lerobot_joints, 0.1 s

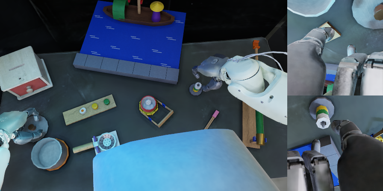R joints 66 -57 12 96 -115 25 -8, 477 -212 87, 0 0 -100, -98 -19 0, 35, tips -44 -74 199, -40 -115 198, -20 -77 98, -1 -80 91, 17 -86 81. L joints -25 -59 111 111 -121 33 -7, 367 398 97, 3 -13 -99, 94 34 -2, 35, tips -48 76 197, -46 120 197, -20 75 101, 1 78 94, 18 84 83. Camera 173 44 791, 36 -4 -93, -11 -99 0
{"right_j1.pos": 65.6, "right_j2.pos": -57.2, "right_j3.pos": 12.5, "right_j4.pos": 95.8, "right_j5.pos": -115.4, "right_j6.pos": 24.9, "right_j7.pos": -8.1, "right_grip.pos": 37, "right_thumb_x.pos": -43.6, "right_thumb_y.pos": -73.9, "right_thumb_z.pos": 199.4, "right_index_x.pos": -40.1, "right_index_y.pos": -115.4, "right_index_z.pos": 198.3, "right_middle_x.pos": -20.2, "right_middle_y.pos": -76.9, "right_middle_z.pos": 98.3, "right_ring_x.pos": -0.6, "right_ring_y.pos": -80.0, "right_ring_z.pos": 91.4, "right_little_x.pos": 16.8, "right_little_y.pos": -86.3, "right_little_z.pos": 80.9, "left_j1.pos": -24.8, "left_j2.pos": -59.4, "left_j3.pos": 110.8, "left_j4.pos": 111.5, "left_j5.pos": -120.6, "left_j6.pos": 32.5, "left_j7.pos": -6.9, "left_grip.pos": 37, "left_thumb_x.pos": -48.4, "left_thumb_y.pos": 76.2, "left_thumb_z.pos": 197.1, "left_index_x.pos": -46.1, "left_index_y.pos": 119.5, "left_index_z.pos": 197.0, "left_middle_x.pos": -20.3, "left_middle_y.pos": 75.3, "left_middle_z.pos": 100.6, "left_ring_x.pos": 0.5, "left_ring_y.pos": 77.8, "left_ring_z.pos": 94.5, "left_little_x.pos": 18.3, "left_little_y.pos": 83.9, "left_little_z.pos": 82.9}

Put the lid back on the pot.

{"right_j1.pos": 65.6, "right_j2.pos": -57.2, "right_j3.pos": 12.5, "right_j4.pos": 95.8, "right_j5.pos": -115.4, "right_j6.pos": 24.9, "right_j7.pos": -8.1, "right_grip.pos": 38, "right_thumb_x.pos": -43.5, "right_thumb_y.pos": -74.3, "right_thumb_z.pos": 199.3, "right_index_x.pos": -39.9, "right_index_y.pos": -114.9, "right_index_z.pos": 198.1, "right_middle_x.pos": -20.3, "right_middle_y.pos": -76.9, "right_middle_z.pos": 98.3, "right_ring_x.pos": -0.6, "right_ring_y.pos": -80.0, "right_ring_z.pos": 91.3, "right_little_x.pos": 16.8, "right_little_y.pos": -86.3, "right_little_z.pos": 80.9, "left_j1.pos": -16.9, "left_j2.pos": -63.3, "left_j3.pos": 99.7, "left_j4.pos": 100.6, "left_j5.pos": -125.4, "left_j6.pos": 27.7, "left_j7.pos": -6.0, "left_grip.pos": 40, "left_thumb_x.pos": -48.3, "left_thumb_y.pos": 76.3, "left_thumb_z.pos": 197.1, "left_index_x.pos": -46.1, "left_index_y.pos": 119.3, "left_index_z.pos": 196.9, "left_middle_x.pos": -20.3, "left_middle_y.pos": 75.3, "left_middle_z.pos": 100.6, "left_ring_x.pos": 0.5, "left_ring_y.pos": 77.8, "left_ring_z.pos": 94.4, "left_little_x.pos": 18.3, "left_little_y.pos": 83.9, "left_little_z.pos": 82.9}
